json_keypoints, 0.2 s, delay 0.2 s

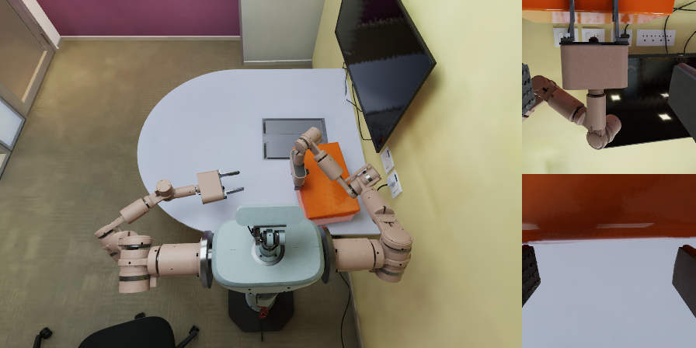R 459 -179 139, 1 -5 -100, -100 -9 0, 81. L 417 102 238, 24 -97 -10, 97 24 0, 81. Camera -176 35 1413, 47 -3 -88, -3 -100 1
{"right": {"points": [458.3, -173.5, 258.8, 509.7, -174.7, 139.2, 409.0, -183.3, 138.7]}, "left": {"points": [388.2, 217.9, 250.8, 466.1, 114.3, 238.2, 368.1, 89.8, 238.5]}}

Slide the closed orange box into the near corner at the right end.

{"right": {"points": [464.0, -196.9, 258.1, 515.8, -201.0, 138.6, 413.9, -203.4, 137.9]}, "left": {"points": [388.3, 217.9, 250.7, 466.6, 114.5, 238.1, 367.7, 89.8, 238.4]}}
